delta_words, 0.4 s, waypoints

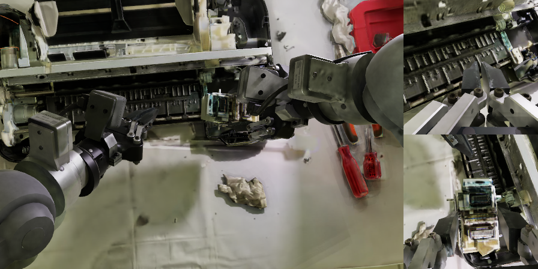R 63 747 136, -53 85 6, 6 -3 100, 45. L -53 797 140, 47 71 52, 88 -33 -34, 6. Camera 869, 2 99 13, 100 -2 0

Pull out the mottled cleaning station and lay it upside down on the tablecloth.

R left 13 up 45 near 22 tipnear 14 cw 7 tipleft 14 close 45 L left 6 up 56 near 57 tipaway 6 ccw 2 tipright 19 open 25
